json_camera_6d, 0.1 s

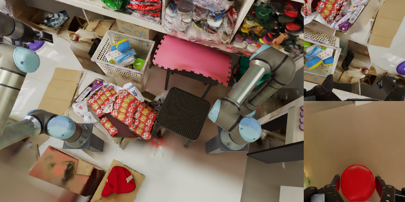R 718 60 1524, 26 54 80, -61 73 -29, 65. L -530 -292 838, 1 -8 100, -100 2 1, 87. Camera 1064, -2 -40 -92
{"right": {"position": [0.718, 0.060, 1.524], "rotation": [0.746, 0.418, -0.519, -0.614, 0.733, -0.292], "gripper": 0.065}, "left": {"position": [-0.530, -0.292, 0.838], "rotation": [0.025, 0.996, 0.081, -1.000, 0.024, 0.009], "gripper": 0.087}}

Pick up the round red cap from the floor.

{"right": {"position": [0.721, 0.026, 1.483], "rotation": [0.715, 0.415, -0.563, -0.627, 0.737, -0.253], "gripper": 0.043}, "left": {"position": [-0.530, -0.292, 0.838], "rotation": [0.025, 0.996, 0.081, -1.000, 0.024, 0.009], "gripper": 0.087}}
